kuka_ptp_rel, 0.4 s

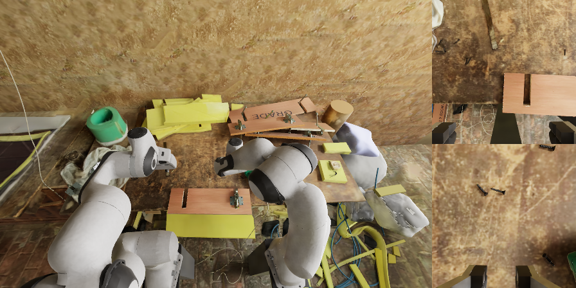R joints 51 23 -23 -134 22 155 52, 460 -78 90, 1 2 -100, 6 -100 -2, 24. L joints 1 -39 -1 -158 0 119 45, 332 308 328, 2 1 -100, 0 -100 -1, 78. Camera -117 35 1091, 62 -2 -79, -4 -100 -1

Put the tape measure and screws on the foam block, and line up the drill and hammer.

R: PTP_REL {A1 1.76, A2 3.03, A3 1.54, A4 3.70, A5 0.34, A6 -0.66, A7 3.39}
R: GRIP(23.6)
